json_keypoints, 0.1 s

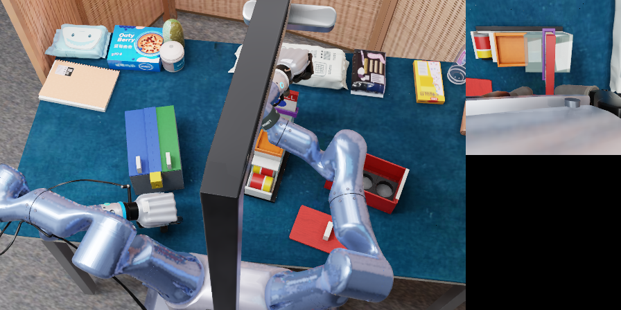R 527 -62 276, 0 1 -100, 99 -15 0, 24, tips -23 84 132, -28 126 132, -29 83 76, -47 87 73, -63 88 64. L 212 221 44, -7 -2 -100, 29 -96 0, 29, tips 32 84 133, 38 133 132, 36 85 76, 53 87 71, 71 91 66. Camera -339 -48 1463, 48 7 -87, 15 -99 0
{"right": {"points": [527.0, -63.1, 396.1, 505.2, -58.8, 276.1, 548.4, -65.3, 276.0], "thumb": [-22.7, 83.8, 132.3], "index": [-28.0, 125.9, 132.2], "middle": [-29.3, 83.4, 76.3], "ring": [-47.2, 86.7, 73.0], "little": [-63.5, 88.0, 64.3]}, "left": {"points": [219.7, 223.0, 164.0, 218.7, 197.3, 44.2, 204.4, 244.6, 44.4], "thumb": [32.3, 84.0, 133.2], "index": [37.8, 132.7, 132.0], "middle": [35.8, 84.6, 76.3], "ring": [53.0, 86.9, 71.3], "little": [70.5, 91.0, 65.7]}}

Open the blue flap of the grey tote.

{"right": {"points": [527.3, -63.0, 396.2, 500.8, -58.0, 276.3, 552.9, -65.9, 276.1], "thumb": [-22.6, 84.7, 132.0], "index": [-28.0, 125.8, 132.2]}, "left": {"points": [219.6, 222.8, 164.0, 219.9, 193.3, 44.2, 203.2, 248.6, 44.5], "thumb": [32.2, 84.8, 132.9], "index": [37.7, 131.8, 131.7]}}
